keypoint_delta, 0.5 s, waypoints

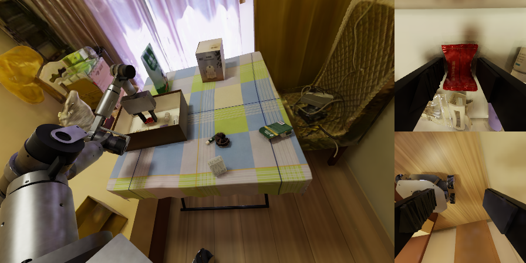R 479 597 -119, -17 95 -25, 86 2 -51, 72. L -420 569 633, -1 100 0, 100 1 2, 49. Base. Head 35 55. Camera 596, -21 74 64, 96 27 0

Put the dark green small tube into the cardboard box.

R500500500500500499500500499 L499485498504500504495500503 B500500499 E499500
